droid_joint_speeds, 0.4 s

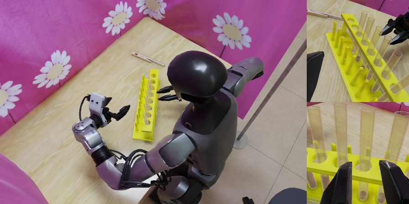R joints -1 -66 40 -28 36 -21 0, 212 -75 120, 67 72 -20, 73 -68 -1, 24. L joints -45 54 -9 2 -44 41 -77, 278 83 194, 2 -97 -26, -96 -9 28, 81. Camera -117 397 1027, 31 -41 -86, -78 -63 2

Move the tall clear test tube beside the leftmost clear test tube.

[0.18, -0.25, -0.09, 0.05, 0.11, -0.31, 0.21, 0.15, 0.00, 0.00, 0.00, 0.00, 0.00, 0.00, 0.00, 0.00]
